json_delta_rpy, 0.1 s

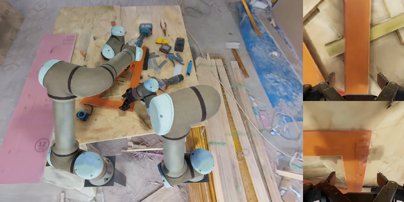R 404 155 63, 9 65 -76, -98 18 3, 87. L 702 171 65, -1 9 -100, 61 79 6, 88. Camera -139 -20 1036, 49 -2 -87, -4 -100 0

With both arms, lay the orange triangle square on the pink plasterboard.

{"right": {"position": {"x": 0.6, "y": 3.4, "z": -4.4}}, "left": {"position": {"x": 0.2, "y": 0.3, "z": -4.8}}}
